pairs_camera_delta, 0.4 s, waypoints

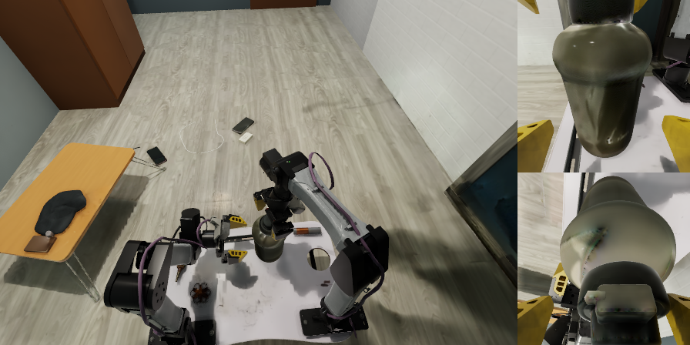R 27 147 736, -28 69 66, 42 71 -56, 94. L -50 217 799, 100 0 8, 5 76 -64, 94. Camera 881, -2 -62 -78

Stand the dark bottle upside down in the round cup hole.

R: position x=+3 y=+6 z=+0 rotation rx=+5.3 ry=+4.4 rz=-15.0 grip=+1 | L: position x=+11 y=+11 z=+22 rotation rx=-0.1 ry=+1.7 rz=+1.2
